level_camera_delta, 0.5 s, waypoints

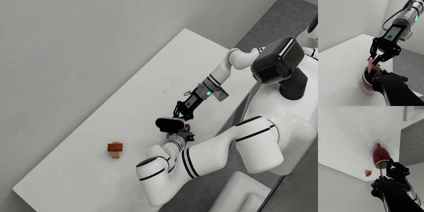R 60 1054 719, -67 62 -41, 47 -7 -88, 11. L 106 1113 702, 31 63 71, 95 -19 -25, 6. Camera 1199, 0 80 60, 100 0 0

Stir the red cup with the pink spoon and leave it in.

R502505502481500484489 L500500500500500500494
